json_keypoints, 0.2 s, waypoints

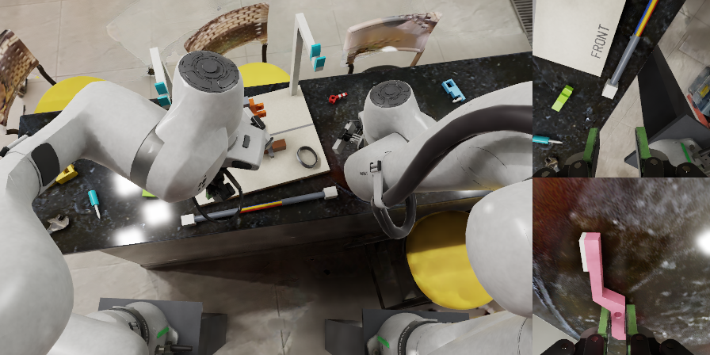R 388 -267 20, -12 -23 -97, 88 -47 0, 12. L 292 139 223, -9 17 -98, -77 -64 -4, 31. Camera 75 5 917, 32 2 -95, 4 -100 -1
{"right": {"points": [403.0, -239.4, 136.4, 374.1, -259.1, 20.5, 402.3, -274.1, 20.4]}, "left": {"points": [303.3, 118.7, 340.4, 272.9, 122.8, 221.7, 312.0, 155.1, 223.6]}}

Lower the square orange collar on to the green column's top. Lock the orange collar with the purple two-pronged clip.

{"right": {"points": [406.4, -239.6, 134.7, 383.0, -261.5, 18.7, 400.7, -270.9, 18.6]}, "left": {"points": [303.3, 118.7, 340.4, 272.7, 122.9, 221.7, 311.8, 155.2, 223.6]}}
